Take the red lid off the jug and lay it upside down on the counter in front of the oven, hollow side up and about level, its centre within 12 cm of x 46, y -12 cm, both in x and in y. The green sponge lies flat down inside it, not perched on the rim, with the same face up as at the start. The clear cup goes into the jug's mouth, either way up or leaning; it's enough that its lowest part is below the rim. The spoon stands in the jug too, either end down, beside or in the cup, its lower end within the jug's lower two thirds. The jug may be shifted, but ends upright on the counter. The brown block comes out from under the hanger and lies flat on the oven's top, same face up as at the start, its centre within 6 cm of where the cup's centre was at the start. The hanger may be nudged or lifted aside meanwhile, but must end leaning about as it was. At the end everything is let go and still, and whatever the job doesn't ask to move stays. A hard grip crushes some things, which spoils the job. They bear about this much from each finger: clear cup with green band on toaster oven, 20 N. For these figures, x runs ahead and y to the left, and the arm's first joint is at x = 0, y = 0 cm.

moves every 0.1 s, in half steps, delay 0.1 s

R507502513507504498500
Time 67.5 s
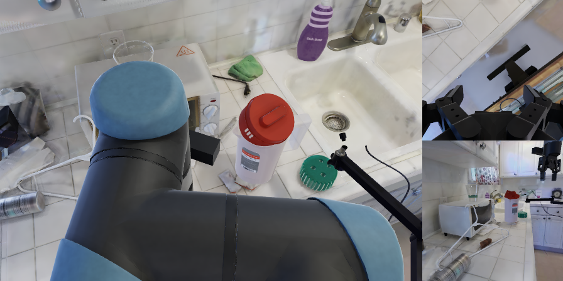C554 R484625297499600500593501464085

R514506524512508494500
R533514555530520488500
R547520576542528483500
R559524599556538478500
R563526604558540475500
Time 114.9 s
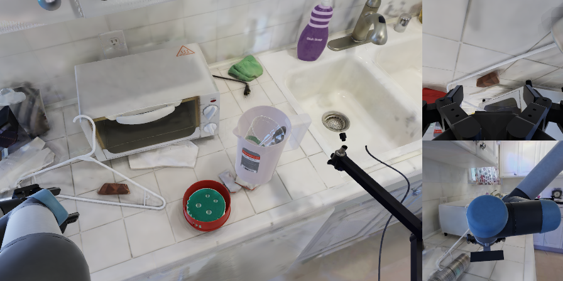C554 R411689338555564553431500572085

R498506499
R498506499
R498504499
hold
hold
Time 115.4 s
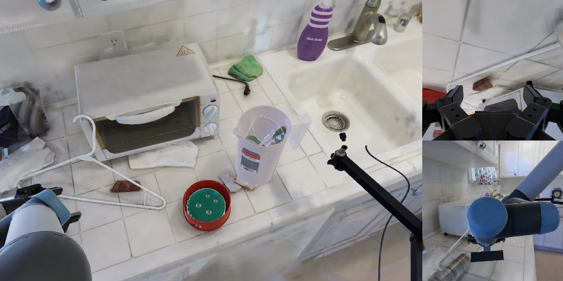C554 R412689338555564553431500572085

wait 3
R511502506500504500487
R524502512500510500487
R551506526499518502489
R569508535499524502500
R577514544499520502500
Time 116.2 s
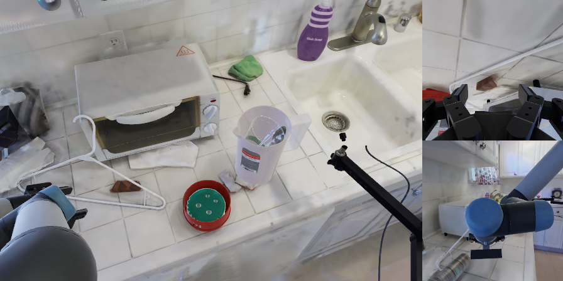C554 R417690341559564549436501576072

R572518545500514500500
R566524545
R565528544
R561530542
R561530539
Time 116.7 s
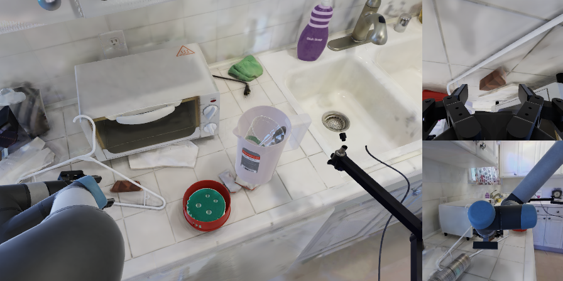C554 R432695350562564545441500581072

R549526532
R540524524
R527520517
R527518514
R519510508500500500460
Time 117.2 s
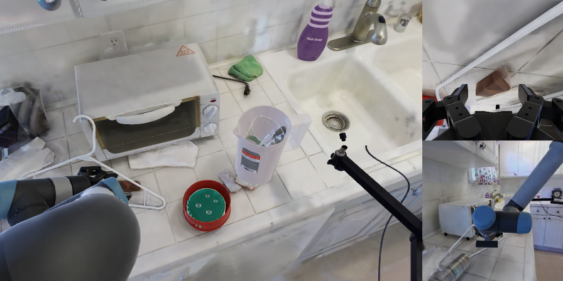C554 R440700356562564545441500581072

R513506503500500500460
R507502501500500500460
R506502502498502499460
R506502502498502499463
R504500501500502500474
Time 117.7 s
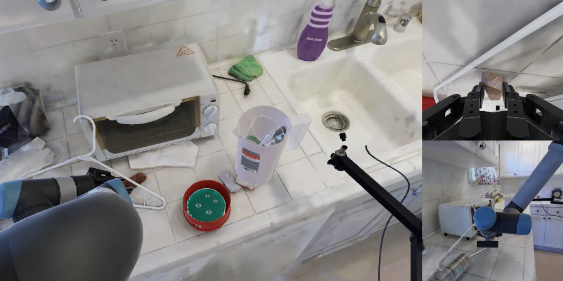C554 R441701357562564545441501581026

R503500500500500500474
R503502500500500500474
hold
hold
hold
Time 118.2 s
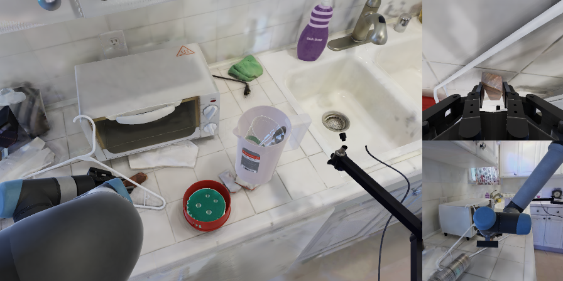C554 R441701357562564545442501581026

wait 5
R495486496
R492470494
R463458473
R431454455
R404452438
R398450436
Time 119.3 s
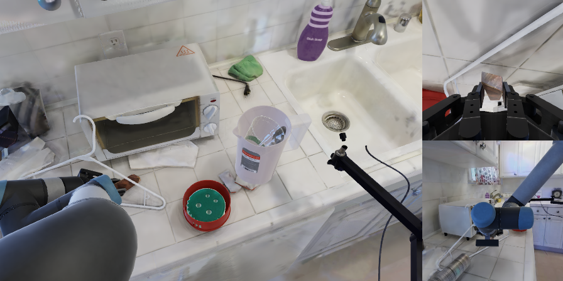C554 R436696351563564543442502582026

R401434441501494506490
R408416449500490510490
R439382480496480517490
R466358504494472521490
R500348538497466520490
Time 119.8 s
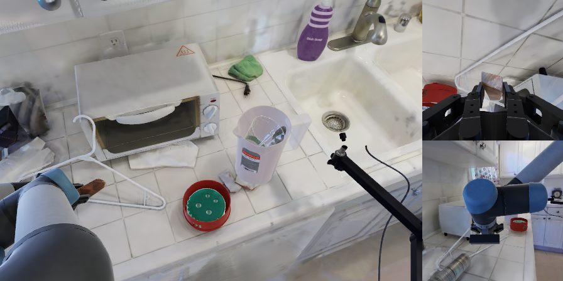C554 R420679342556569546437500577026

R519354559502464514490
R540370581507464508490
R550380588507464503490
R561396600509464502490
R564402605510464500490
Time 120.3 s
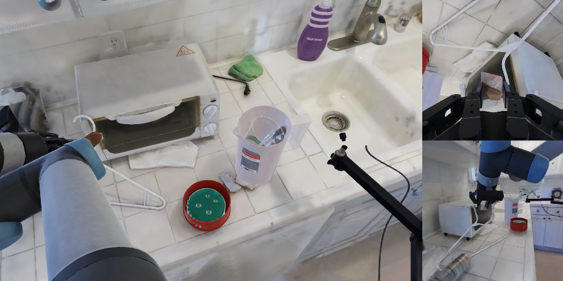C554 R426651358536572559418494557026

R572424614510462498490
R576438620509462495490
R579468625508464491490
R579490628509464489490
R569518612506470489490
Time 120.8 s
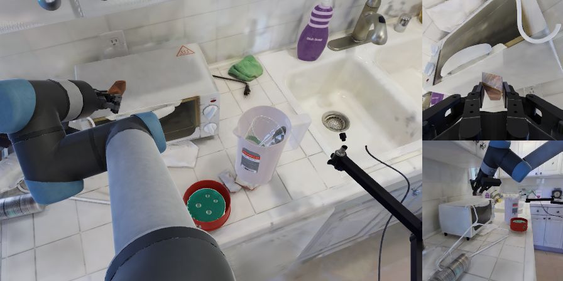C554 R443639384520568571405495531026

R559532599506474489490
R534540563503486493490
R517540542503492497490
R503532518
R502524514
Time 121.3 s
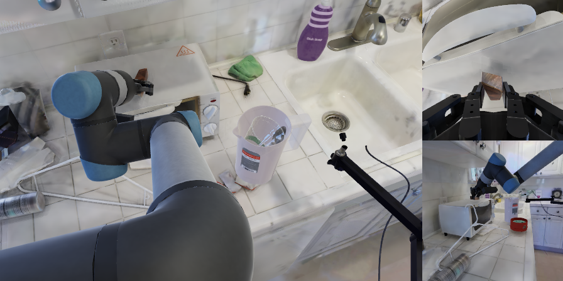C554 R453648400513565575401500517026

R499510507501500498520
R499500504501500498520
R499494502501500498520
R496494502502500501511
R496494502
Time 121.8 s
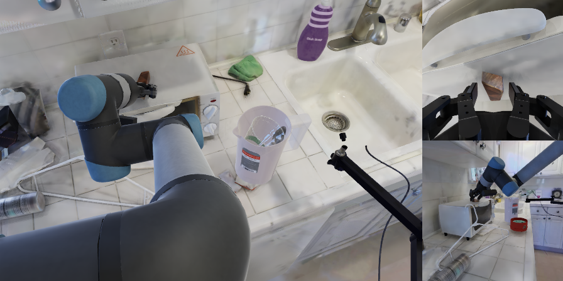C554 R454651401513565575401501517046

R496494499
R497496500
R497496500
R497498500
hold
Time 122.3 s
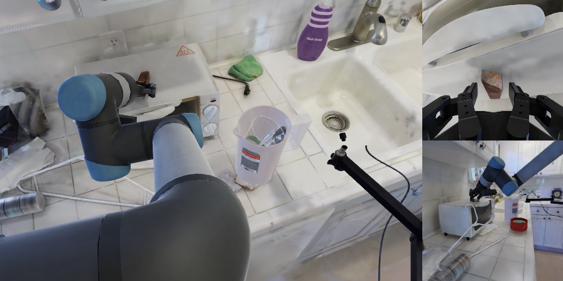C554 R454650402513565575401500517046

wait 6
R496484486
R493470474
R499444440
R506430415
R516426397
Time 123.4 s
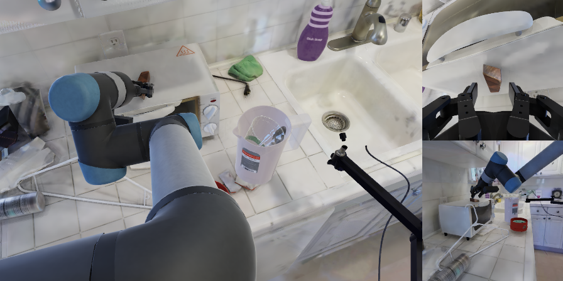C554 R453644395513565575401500517046

R519436400
R517456424
R513470449
R505486478
R503494490
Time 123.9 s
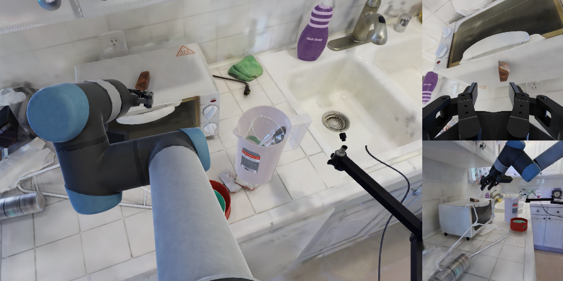C554 R457633378513565575401500517046

hold
hold
hold
hold
hold
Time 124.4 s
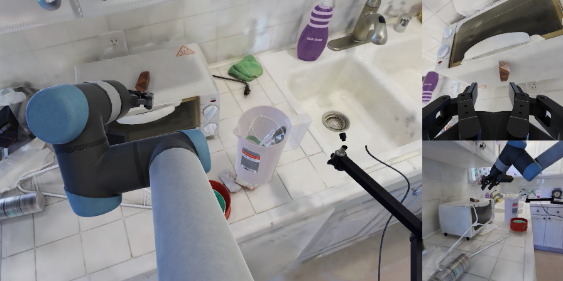C554 R457633378513565575401500517046

hold
hold
hold
hold
hold
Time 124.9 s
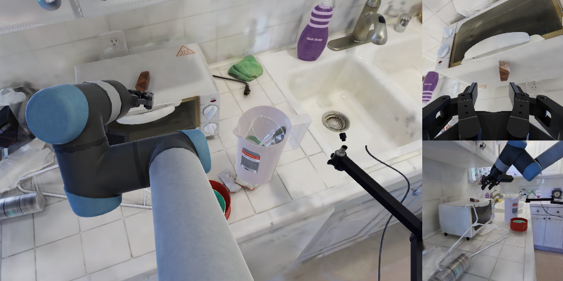C554 R457632378513565575401500517046

hold
hold
hold
hold
hold
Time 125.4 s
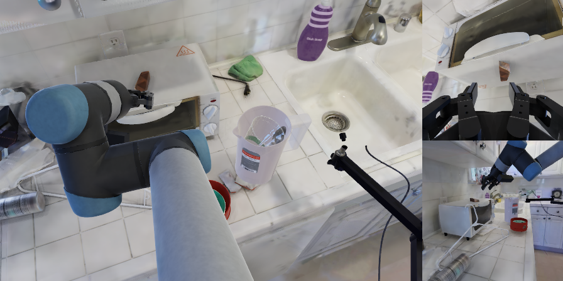C554 R457632378513565575401500517046

done
